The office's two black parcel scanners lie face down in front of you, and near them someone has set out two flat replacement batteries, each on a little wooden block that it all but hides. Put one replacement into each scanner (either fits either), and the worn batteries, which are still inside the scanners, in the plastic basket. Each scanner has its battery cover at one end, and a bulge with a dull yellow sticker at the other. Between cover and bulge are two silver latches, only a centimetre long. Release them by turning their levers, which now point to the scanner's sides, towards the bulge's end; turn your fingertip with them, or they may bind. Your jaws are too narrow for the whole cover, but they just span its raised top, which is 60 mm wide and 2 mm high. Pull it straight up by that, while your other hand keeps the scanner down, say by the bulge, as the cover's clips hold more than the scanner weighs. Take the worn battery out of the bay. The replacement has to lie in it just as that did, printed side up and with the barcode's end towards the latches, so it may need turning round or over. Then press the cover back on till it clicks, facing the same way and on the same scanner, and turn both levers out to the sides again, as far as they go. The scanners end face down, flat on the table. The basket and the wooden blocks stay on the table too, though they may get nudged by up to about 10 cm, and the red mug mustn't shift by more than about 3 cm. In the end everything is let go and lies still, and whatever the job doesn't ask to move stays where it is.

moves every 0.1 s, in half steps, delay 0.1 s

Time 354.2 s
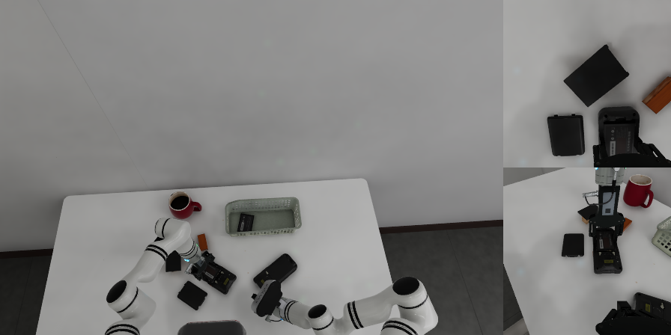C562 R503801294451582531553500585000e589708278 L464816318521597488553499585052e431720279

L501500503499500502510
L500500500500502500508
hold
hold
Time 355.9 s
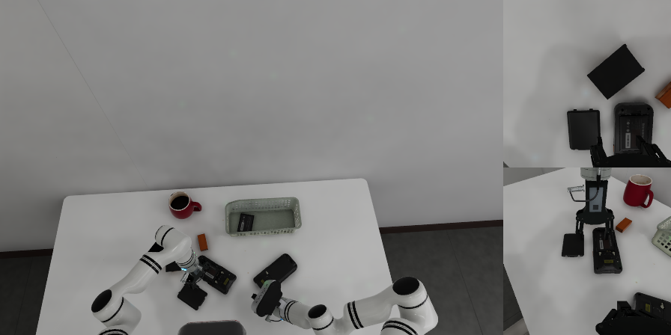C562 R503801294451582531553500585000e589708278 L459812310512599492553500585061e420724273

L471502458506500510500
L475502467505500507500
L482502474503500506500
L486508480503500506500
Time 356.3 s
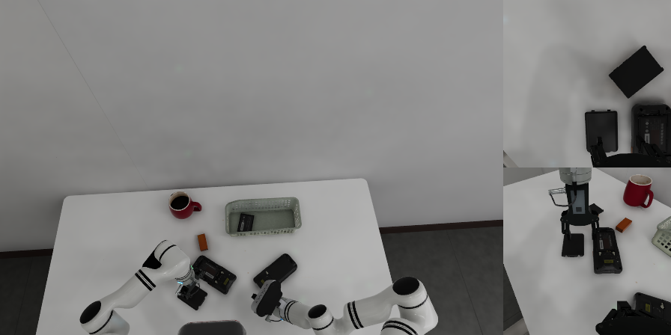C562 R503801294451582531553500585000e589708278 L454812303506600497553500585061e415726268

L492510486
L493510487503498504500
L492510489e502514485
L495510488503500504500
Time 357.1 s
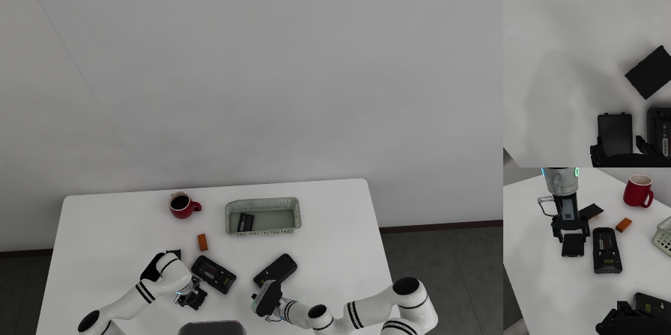C562 R503801294451582531553500585000e589708278 L451815298501600500553500585061e414730264

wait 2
L503510502494500506500
L504518505491500508500
L512514507493502505500
L509510500
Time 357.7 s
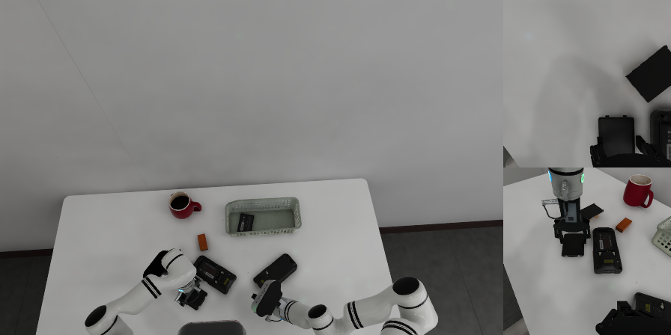C562 R503801294451582531553500585000e589708278 L450818299497600495552506585061e417729266

L507508499
L502506497
L500502496
L497500494
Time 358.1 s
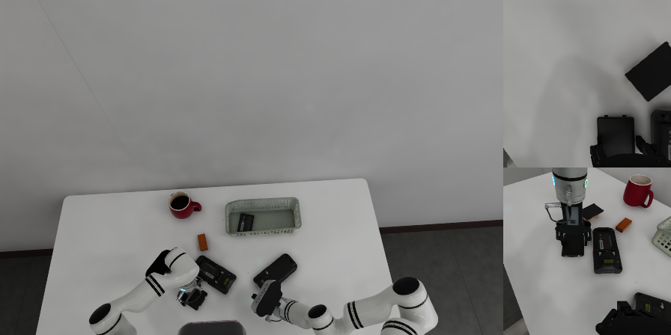C562 R503801294451582531553500585000e589708278 L451819299496600495553507585061e418730267

L495500493
L494502494503498499500
L497504496506498497500
L498506499507500495500
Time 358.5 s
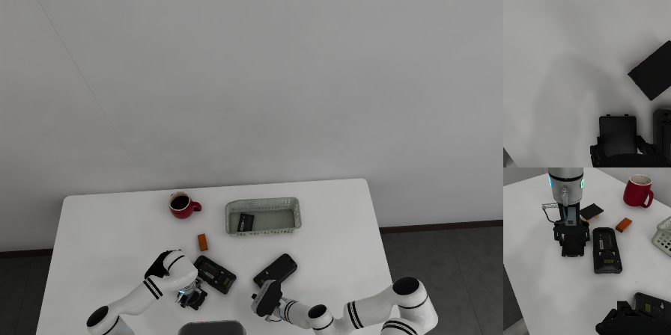C562 R503801294451582531553500585000e589708278 L451819298498600497553504585061e416730265

L498508499507500495500
L498506499504500497485
L499504497501498498485
L499502497500498500487
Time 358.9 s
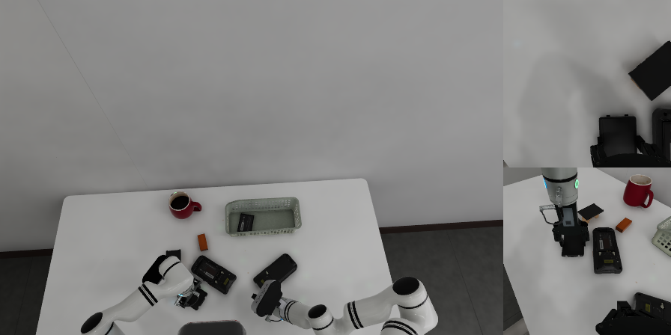C562 R503801294451582531553500585000e589708278 L451820298500600500553500585060e414731262

L499502497500498500487
L499502497500500500487
hold
hold
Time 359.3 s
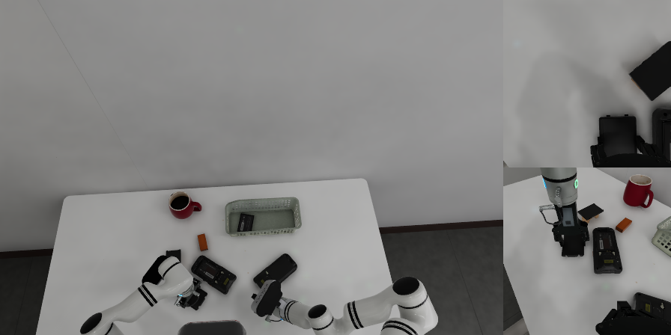C562 R503801294451582531553500585000e589708278 L451820298500600501553499585060e414731262

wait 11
L499488497
L499472497
L514454524
L528442548
L539462561
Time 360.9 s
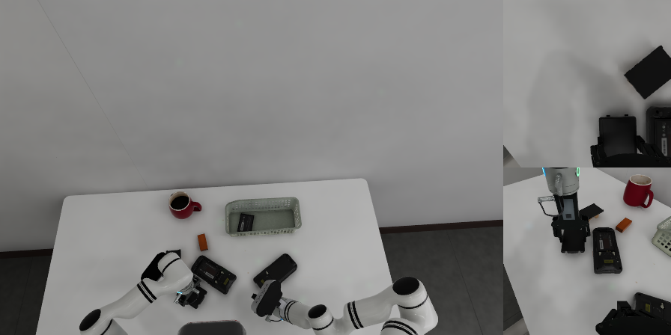C562 R503801294451582531553500585000e589708278 L452813300500600500552500585060e415729265

L539488554
L537496544
L532496537
L524498527
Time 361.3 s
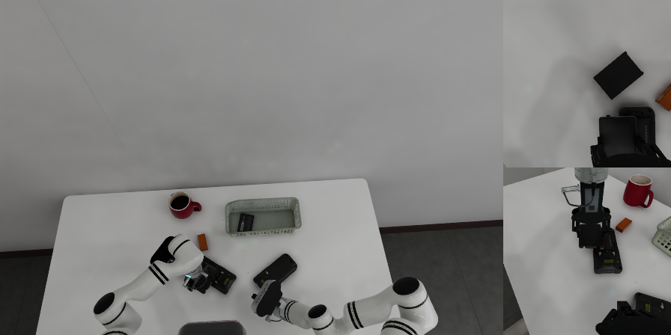C562 R503801294451582531553500585000e589708278 L458810310499600500552500585060e422725273

L520500521
L520500518
L518500517
L515500513
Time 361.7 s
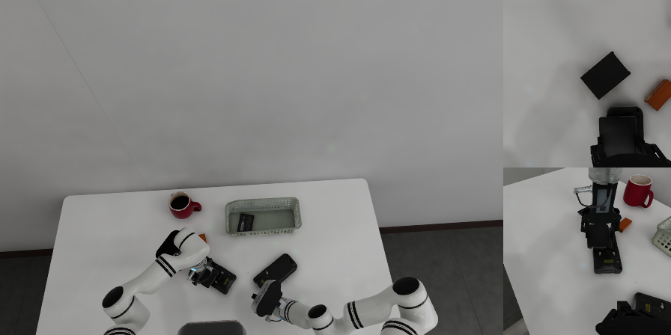C562 R503801294451582531553500585000e589708278 L461811315499600500552500585060e427723276

L514502512
L515502513
L515500513
L513498510
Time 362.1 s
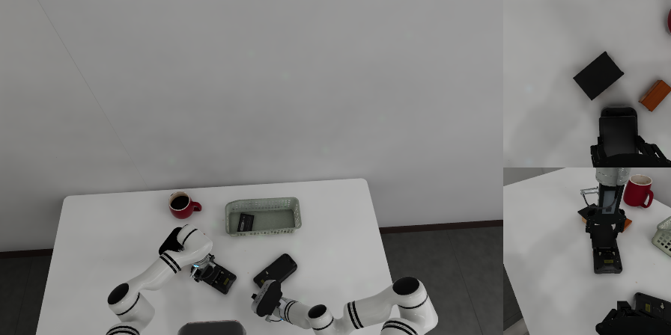C562 R503801294451582531553500585000e589708278 L463812318499600500552500585059e430722278

L509498505
L506498501
L505498498
L505498498
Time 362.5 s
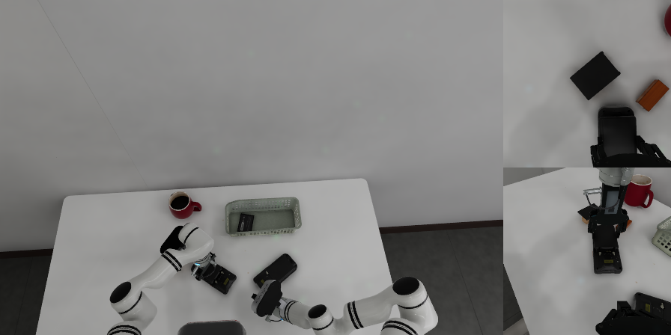C562 R503801294451582531553500585000e589708278 L463811318500600500552500585059e431722278

L504500500
hold
hold
hold
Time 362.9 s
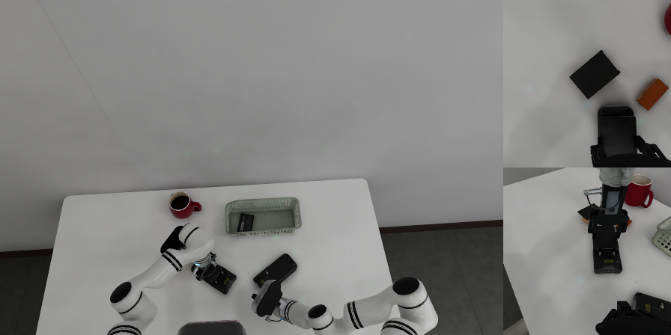C562 R503801294451582531553500585000e589708278 L464811318500600500552500585059e431722278

hold
L499506502
L496512503
L496510500
L495508497
L494510499
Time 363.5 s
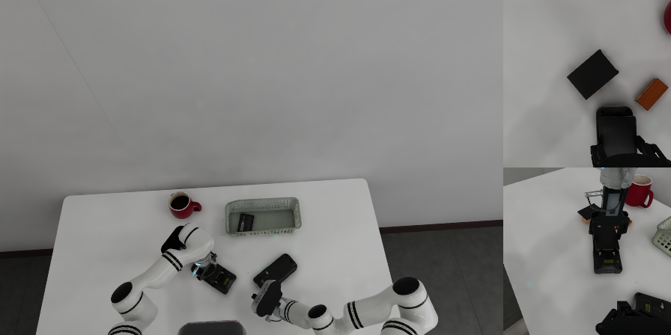C562 R503801294451582531553500585000e589708278 L464813318501600500553499585059e432722278

L496512500
L497510498
L499508497
L499508497
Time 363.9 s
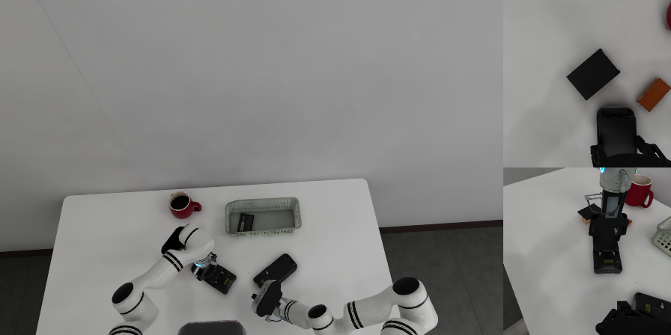C562 R503801294451582531553500585000e589708278 L464814318500600500553500585059e432723278

L501510498
L500508500
L500506500
hold
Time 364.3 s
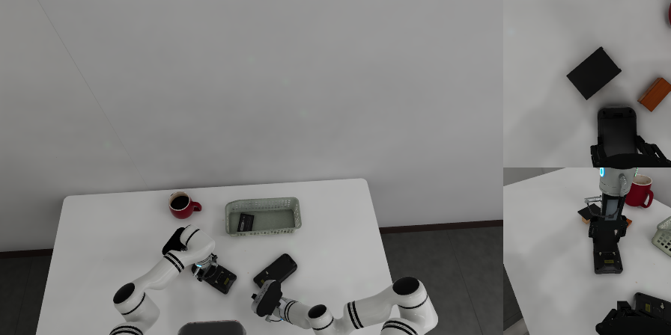C562 R503801294451582531553500585000e589708278 L464815318500600500553500585059e433723278

hold
hold
L498500499500500500514
L498498499
L498486499
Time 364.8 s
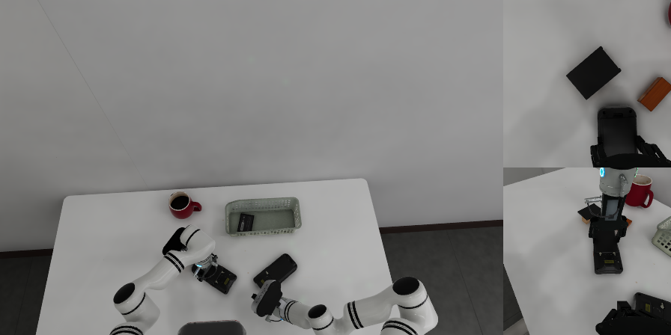C562 R503801294451582531553500585000e589708278 L464815318500600500553500585060e433723278

L497476501
L507484499500496500460
L520494497500494500460
L529498493500494500460
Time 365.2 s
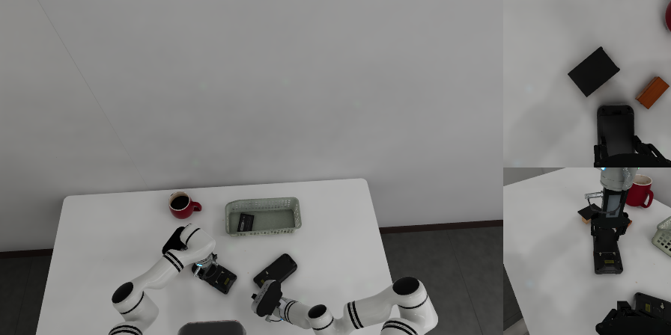C562 R503801294451582531553500585000e589708278 L466813318501600500551499586030e433722278

L531498494500494500470
L526498494500496500482
L521498496499496502500
L515500497
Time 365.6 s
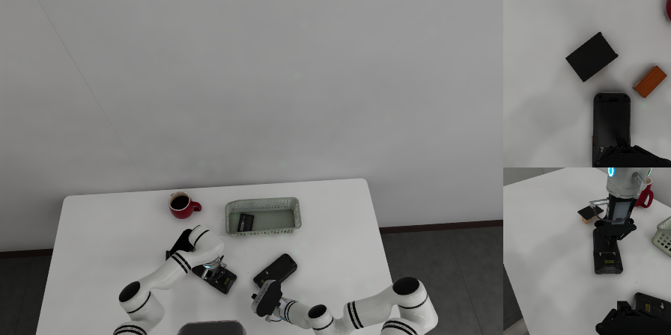C562 R503801294451582531553500585000e589708278 L471813317501600500548500588000e436723278

L510498499
L509498500502496501500
L512500500
L515500497e503490506
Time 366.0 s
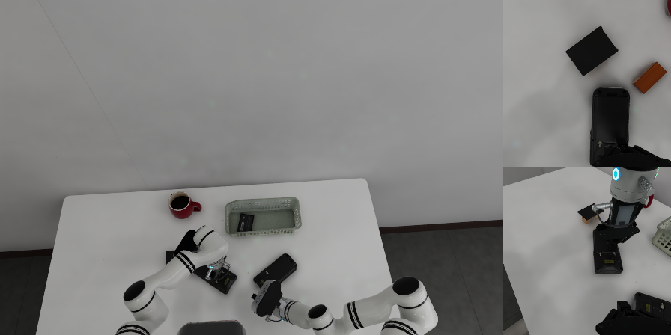C562 R503801294451582531553500585000e589708278 L474813316500600500546500589000e439722279

L513500498500496500500e504488509
L505496503
hold
hold
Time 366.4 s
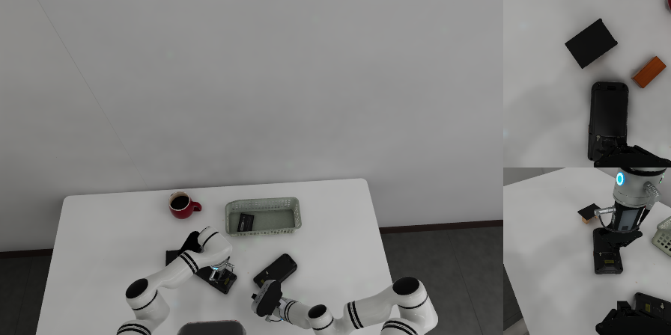C562 R503801294451582531553500585000e589708278 L476813316500600500545500589000e440721280

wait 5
L500508500
L502516501
L503516499
L502512501
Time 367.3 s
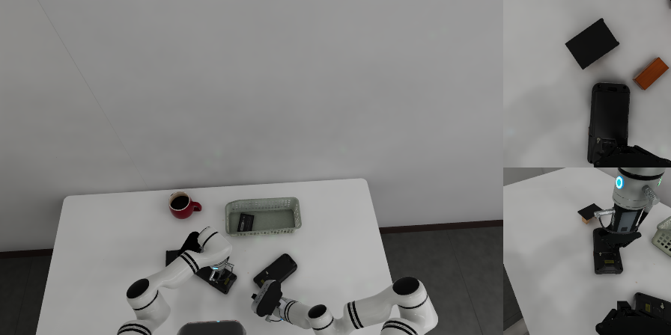C562 R503801294451582531553500585000e589708278 L476815316500600500544500590000e440721279

L500512500
L500512500
L501508498500492500500
L500504500500482500500
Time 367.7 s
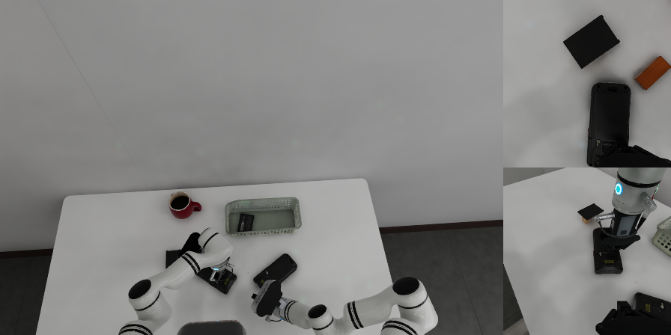C562 R503801294451582531553500585000e589708278 L476816316500600500543500590000e441722279

L500504500500442500500e502498501
L500504500500406500500e501502498
L500504500500398500500
L499504497500398500500
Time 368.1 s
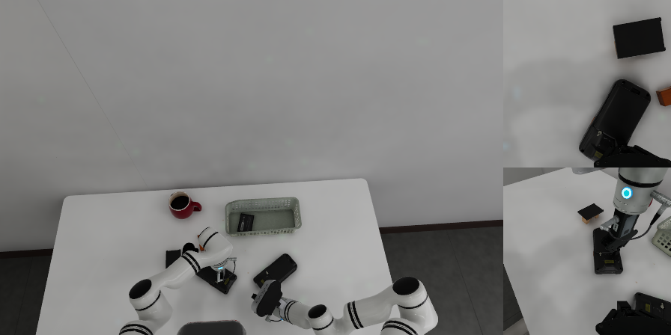C562 R503801294451582531553500585000e589708278 L476816316500600501492499600000e442722279

L498504495500404500500
L500504496498408499500
L500504496498430499500
L500504496500450500500
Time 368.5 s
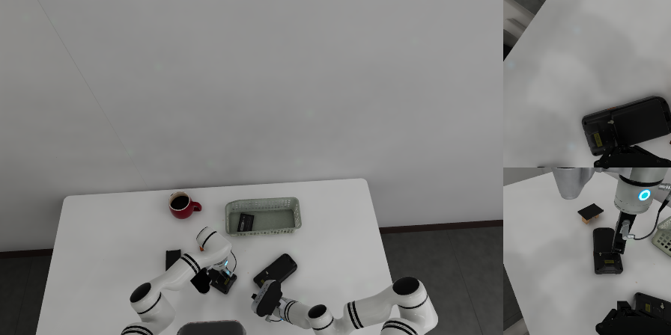C562 R503801294451582531553500585000e589708278 L476816317500600501428500570000e442724278

L498504495500464500500
L498504495500476500500
L497504496498482499500
L497504496497486501500
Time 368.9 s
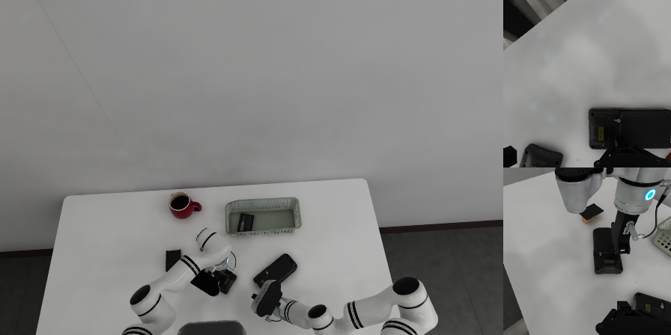C562 R503801294451582531553500585000e589708278 L476816316500600501413500549000e442725277

L495496497499492502500
L491486500e482488511
L492490502500540500500e481482513
L496494507501580498500
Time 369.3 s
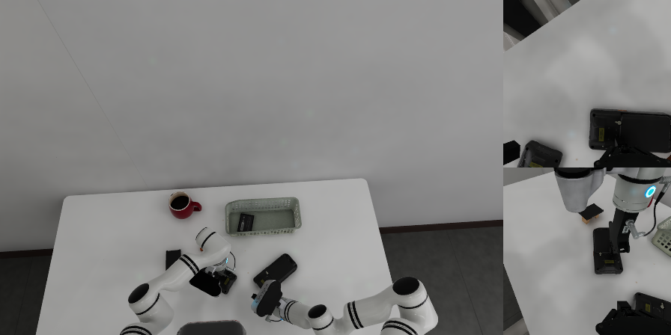C562 R503801294451582531553500585000e589708278 L475815316499600500414500551000e441724278

L500498504500588500500
L501498503500588500500
L501498503500588500500
L499500502500588500500
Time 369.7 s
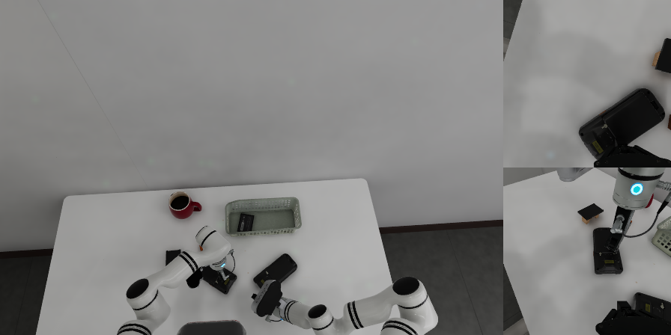C562 R503801294451582531553500585000e589708278 L475815316500600500474500596000e440721280

L501500503501588498500
L501498503501588498500
L501498503500588500500
L501498503500588500500
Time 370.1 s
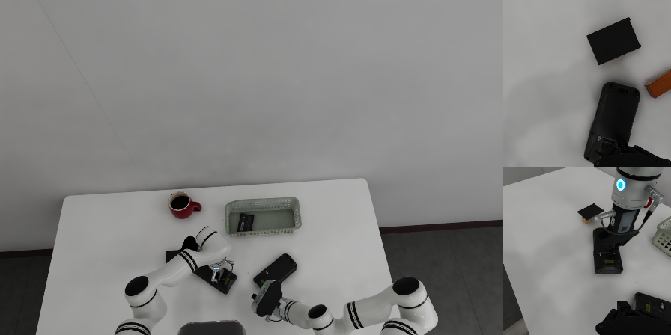C562 R503801294451582531553500585000e589708278 L475815316500600500534500594000e439720281

L492500486500548500500
L484500471501508498500
L477502459
L475502463
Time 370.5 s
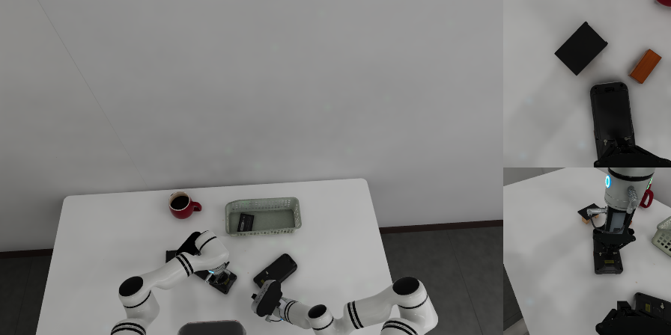C562 R503801294451582531553500585000e589708278 L474814312501600500560499580000e435720280

L484508480
L491512495
L497512501
L501512498
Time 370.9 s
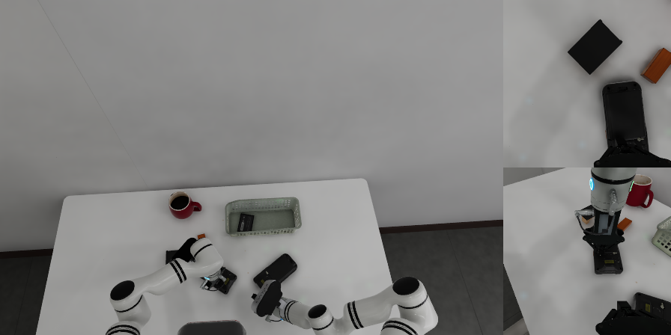C562 R503801294451582531553500585000e589708278 L471816309501600500559500580000e430721278

L501508498500510500500
L501504498500520500500
L501504498500560500500
L500504500500596500500
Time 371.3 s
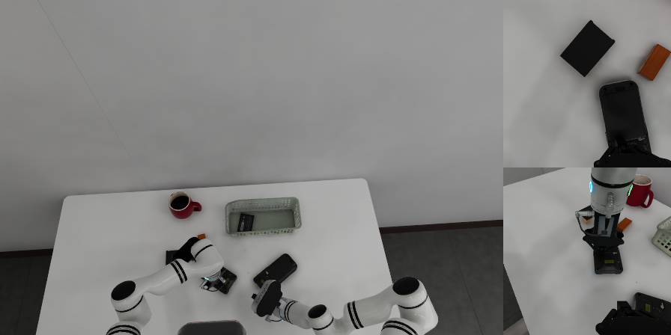C562 R503801294451582531553500585000e589708278 L471816309500600500572500570000e430721278

L500504500500602500500
L498504499500600500500e496500500
L498504499500596500500e497502498
L498504499500592500500
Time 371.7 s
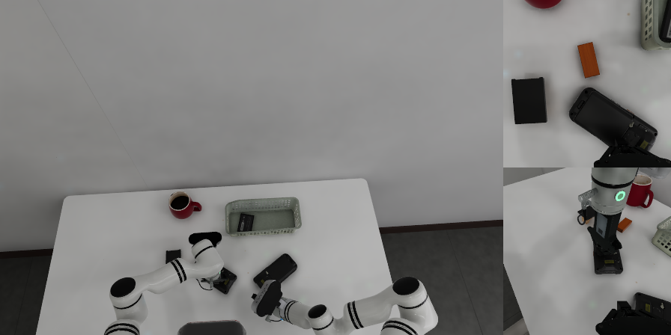C562 R503801294451582531553500585000e589708278 L471816309500600500599500490000e430719280

L498504499500572500500
L498504499500550500500
L498504499500534500500
L498504499502524501500
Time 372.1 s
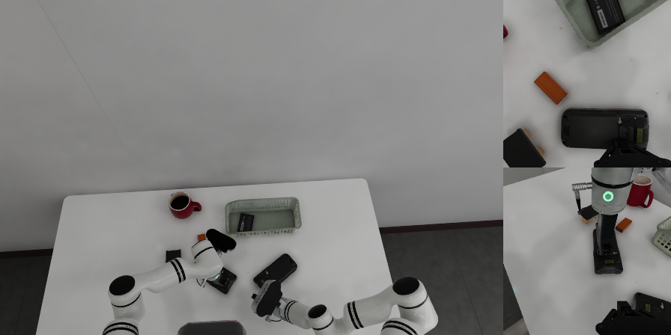C562 R503801294451582531553500585000e589708278 L472816308500600500587500451000e429718281

L497504501502518501500
L497504501500516500500
L494496503500508500500
L490486506
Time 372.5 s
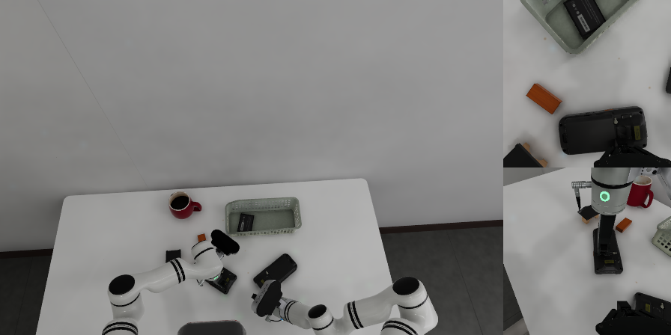C562 R503801294451582531553500585000e589708278 L471816309500600500580500440000e428716281

L485466494
L485450482
L488470489
L491492500e492506493
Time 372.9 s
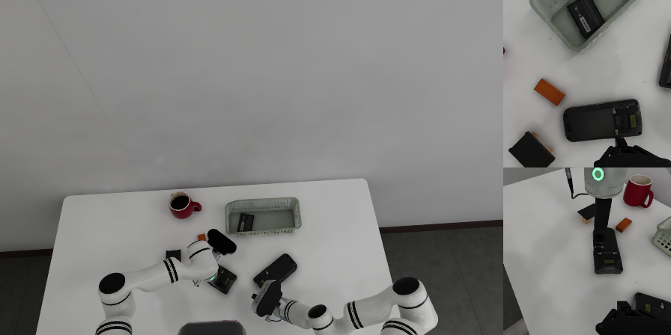C562 R503801294451582531553500585000e589708278 L469809307500600500580500440000e425714281

Le498510495
L500504496
L502502497
hold
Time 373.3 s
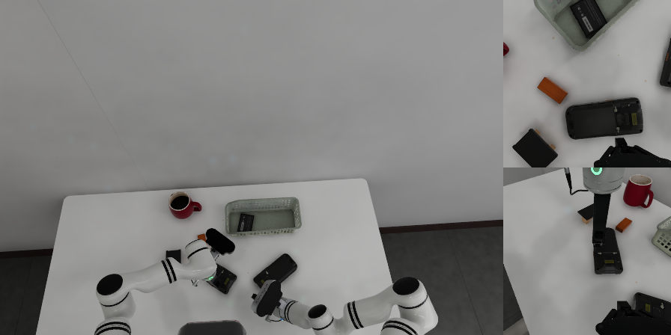C562 R503801294451582531553500585000e589707278 L469809307500600500580500440000e423715281

hold
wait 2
R514508512490506490500 L519494487510506490500
R528516523481514478500 L535488474520512481500
R533516535480516475500 L536486465522514478500
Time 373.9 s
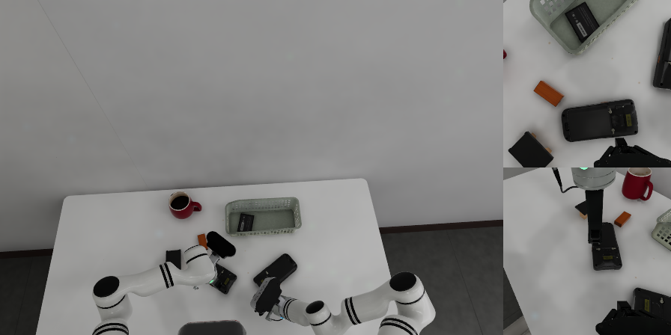C562 R505802295457586527556502583000e586704281 L472808305505600505579499438000e420716279

R535518531480518475500 L534486469524514477500
R532516532480518475500 L535486467524514477500
R529514530479516477500 L538484466523512476500
R512506520489510487500 L521492480512506486500
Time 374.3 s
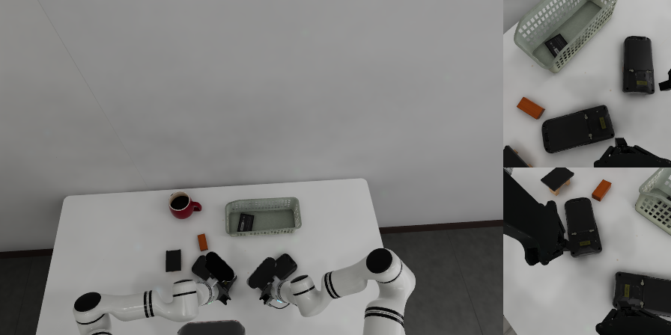C562 R513807300477596517566503575000e572692291 L481805298523595521571498430000e410720270

R509504517492510489500 L515494481511506488500
R519512511487510486500 L521490482515508486500
R517510519487512486500 L523492476512508486500
R508506509491508492500 L511496488508504493500
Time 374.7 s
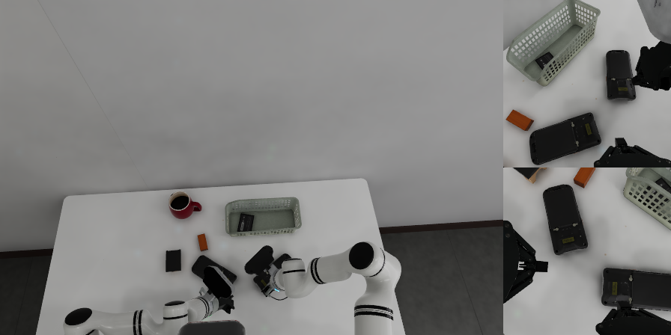C562 R517808304488599510572502570000e563687293 L486803294534589529567499425000e405724263

R507504508492508493500 L509496489506502494500
R511506509493508492500 L512496491507502492500
R509506508493506492500 L511496488507504492500
R508504507495504493500 L510496490506504494500
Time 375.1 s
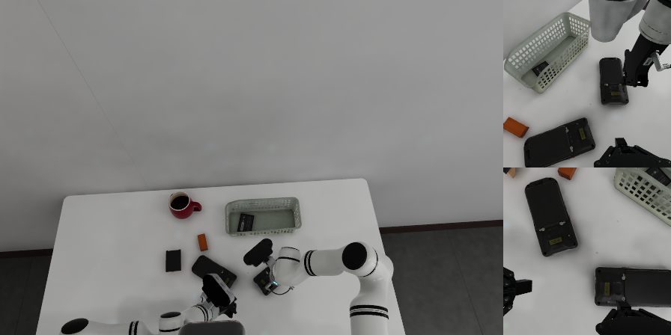C562 R519810306495600504575501566000e559688293 L488801292540585533564499423000e403726257

R508504507494506494500 L509496492506504494500
R508506507492506493500 L509498492506504494500
R507506504494506494500 L505500491505502496500
R503504499 L501500494
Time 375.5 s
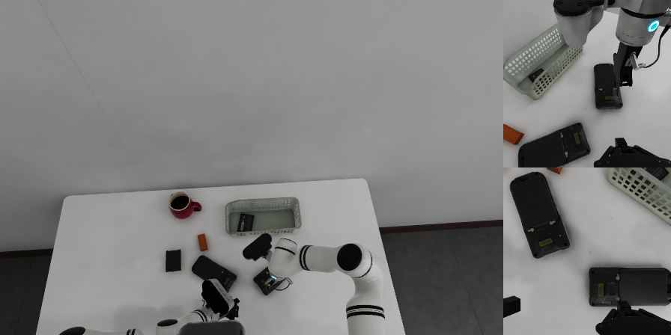C562 R521810308499600501577500563000e558690293 L490801290544582535563500422000e401728253

hold
hold
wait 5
R498508499
R498516499
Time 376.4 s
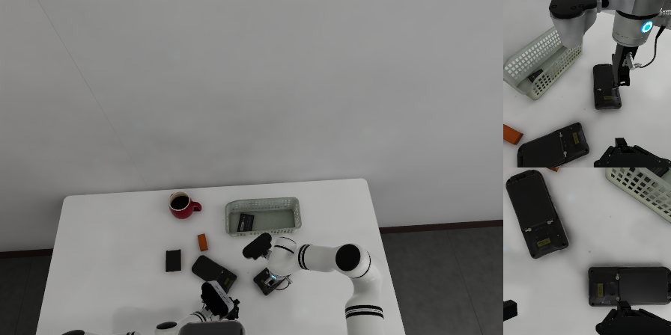C562 R521811308500600500578500563000e557691293 L490801290545582536563500422000e401728252

R498518499
R499516502
R501510503
R501508503
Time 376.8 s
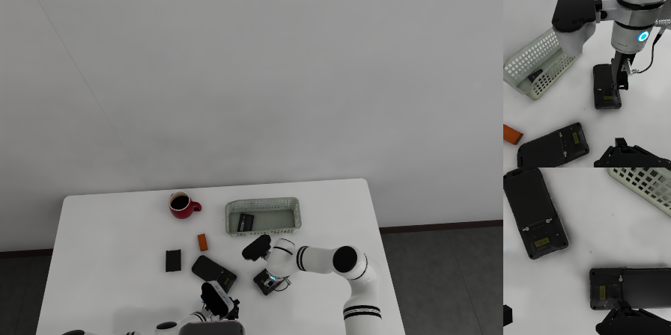C562 R521814307500600499578501563000e556694293 L490801290545582536563500422000e401728252

R501510503
R500512500
R502512501
R501508503
